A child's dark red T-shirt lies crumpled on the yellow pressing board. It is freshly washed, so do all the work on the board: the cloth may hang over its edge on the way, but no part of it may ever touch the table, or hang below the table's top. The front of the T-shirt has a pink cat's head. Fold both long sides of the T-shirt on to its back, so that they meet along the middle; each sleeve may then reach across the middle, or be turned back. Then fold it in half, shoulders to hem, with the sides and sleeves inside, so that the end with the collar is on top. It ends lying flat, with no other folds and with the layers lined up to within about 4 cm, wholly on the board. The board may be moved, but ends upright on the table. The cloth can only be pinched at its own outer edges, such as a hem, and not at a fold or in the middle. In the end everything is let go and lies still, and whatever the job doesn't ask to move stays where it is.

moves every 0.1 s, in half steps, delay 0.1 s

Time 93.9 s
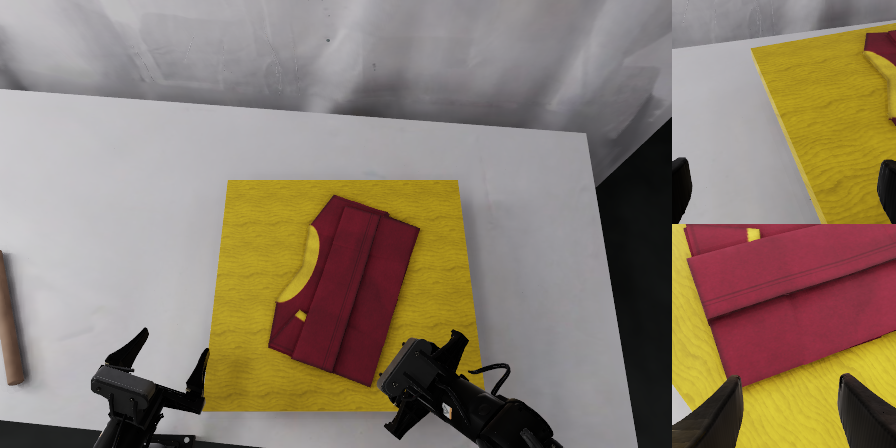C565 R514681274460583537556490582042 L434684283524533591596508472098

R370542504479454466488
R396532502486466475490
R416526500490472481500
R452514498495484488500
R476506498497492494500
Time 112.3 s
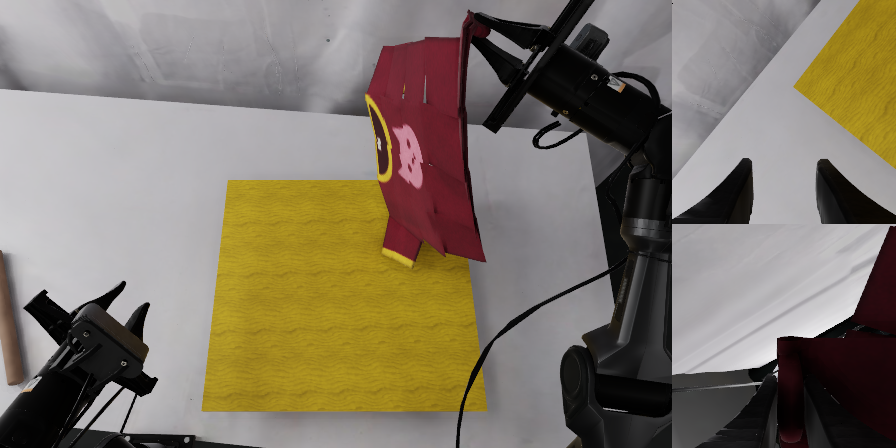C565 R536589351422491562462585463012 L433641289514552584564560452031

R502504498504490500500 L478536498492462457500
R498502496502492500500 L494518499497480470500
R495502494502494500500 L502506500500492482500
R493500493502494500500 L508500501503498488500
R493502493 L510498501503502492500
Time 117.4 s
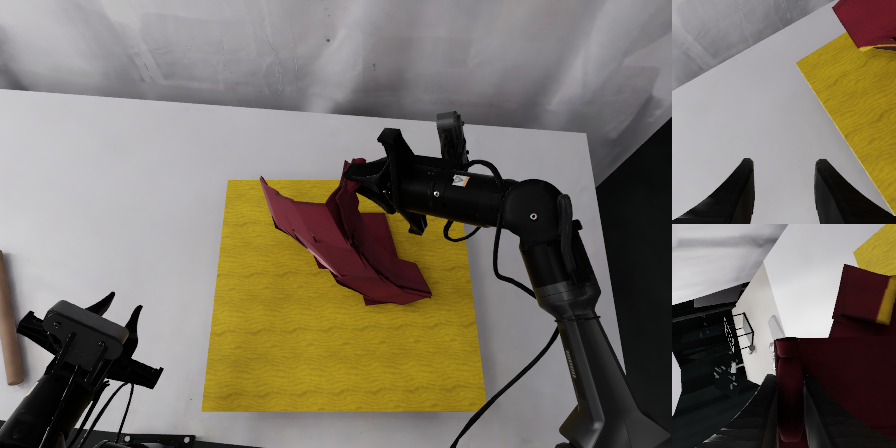C565 R503628326420543542533590471012 L429647289508555583585540465031

hold
hold
hold
hold
hold
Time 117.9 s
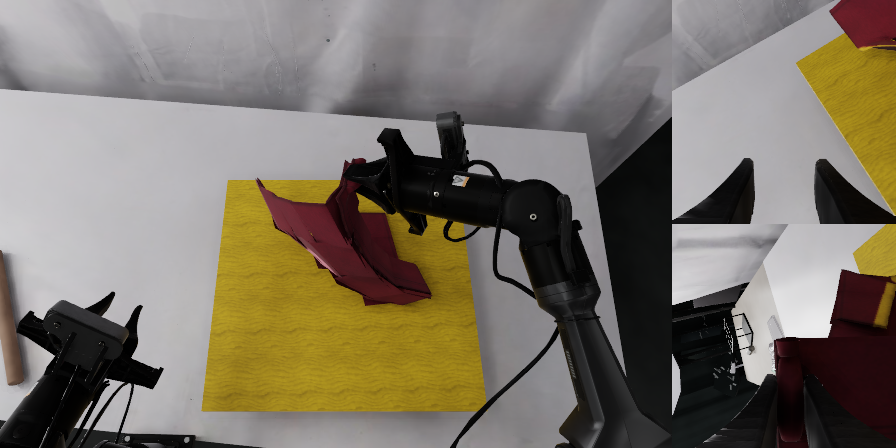C565 R503628326420543542533590471012 L429647289508555583585540465031

hold
hold
hold
hold
hold
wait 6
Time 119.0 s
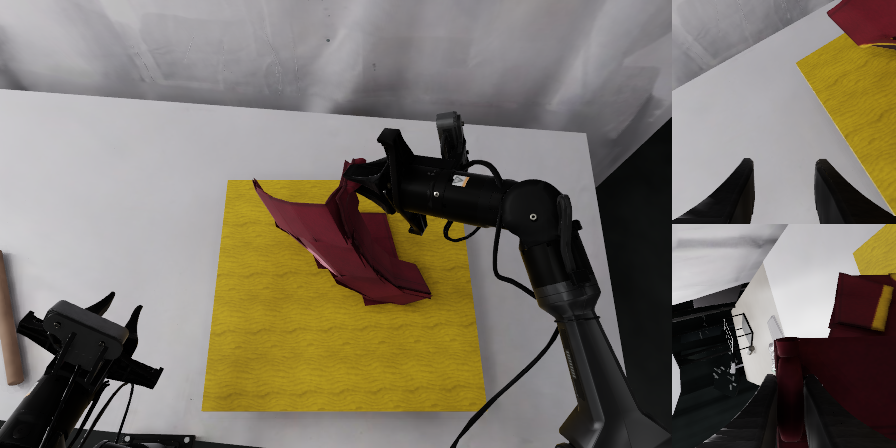C565 R503628326420543542533590471012 L429647289508555583585540465031

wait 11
R493514495497500494500
R485526489497500490500
R472548480496500482500
R464564475496500476500
R457576472497500472500
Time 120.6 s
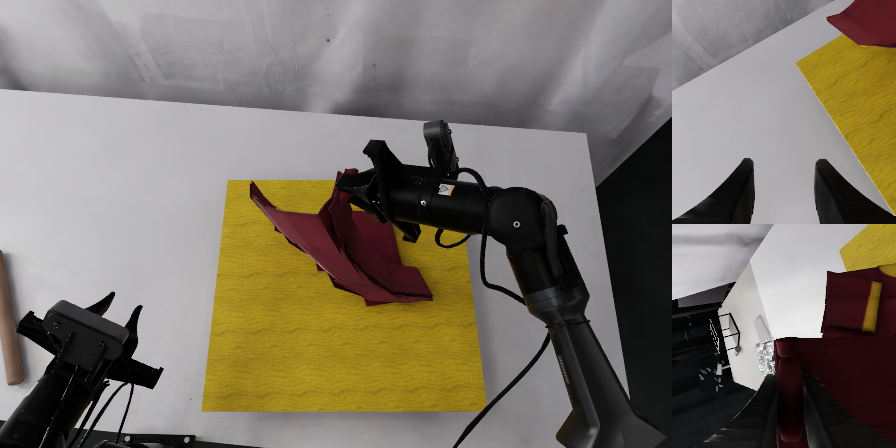C565 R499634323423550540541586471012 L429647289508555583585540465031

R457582472499500470500
R457584472503498470500
R457582472505496469500
R459584474505496467500
R462586475503496468500
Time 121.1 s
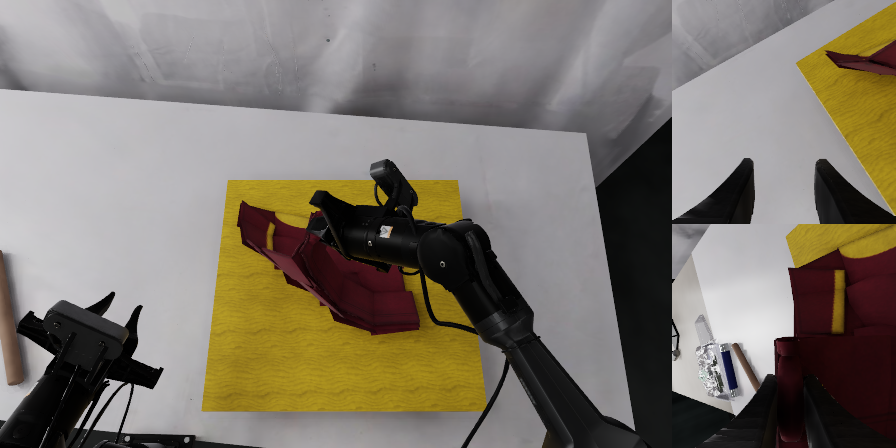C565 R490650316433564538559577474012 L429647289508555583585540465031

R464592479501496466500
R466602479497498464500
R468604479498498462500
R470606479500498462500
R474598480503498464500
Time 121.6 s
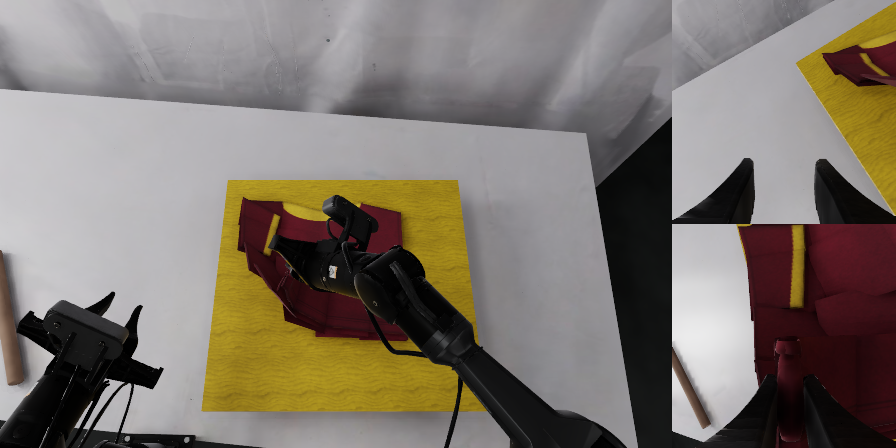C565 R481667309449578536576561478012 L429647289508555583585540465031

R476592482503498468500
R483574490504498474500
R489558493502500480500
R496536498501502488500
R500522502499502494500
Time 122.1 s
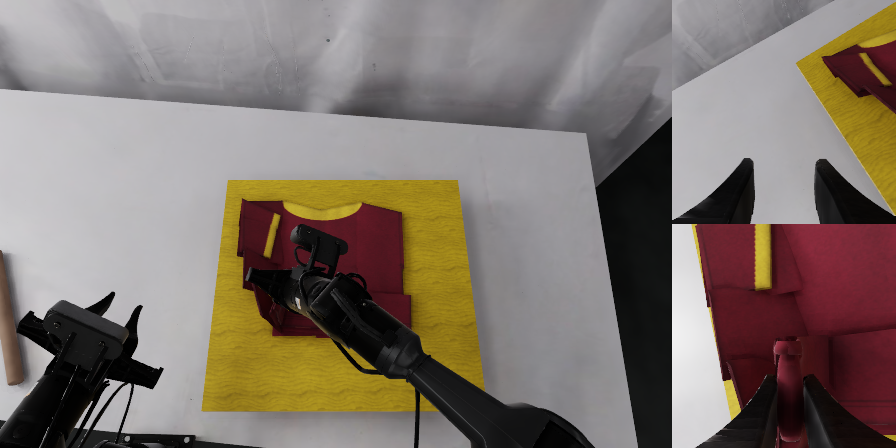C565 R477680305462585537587546482012 L429647289508555583585540465031

R502518504
R504518504
R504518504
R504518504
R504516504
